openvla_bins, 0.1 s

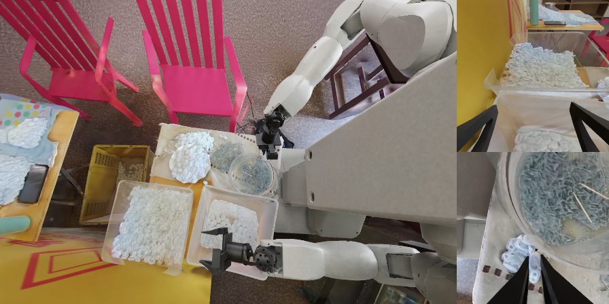R 172 2 863, 1 64 77, -100 2 -1, 13. L -84 324 634, -93 3 36, 6 -97 24, 89. Camera 875, 0 -25 -97

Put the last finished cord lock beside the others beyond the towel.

124 123 119 128 124 126 0 128 128 128 128 128 128 253
